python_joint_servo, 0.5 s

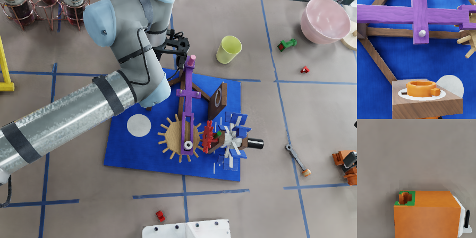R joints 43 -108 104 -65 133 48, 251 -597 35, -33 0 -95, 2 -100 0, 58. L joints -42 -140 -78 -80 -128 47, 521 123 120, -21 3 -98, -96 16 21, 39. Camera 152 199 850, 32 -22 -92, -8 -98 20
right.servo_j([0.749, -1.880, 1.820, -1.130, 2.315, 0.833])
right.gripper.move(0.058)
left.servo_j([-0.740, -2.446, -1.361, -1.401, -2.232, 0.821])
left.gripper.move(0.039)

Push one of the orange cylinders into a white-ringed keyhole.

left.servo_j([-0.782, -2.579, -1.143, -1.200, -2.398, 1.039])
left.gripper.move(0.000)
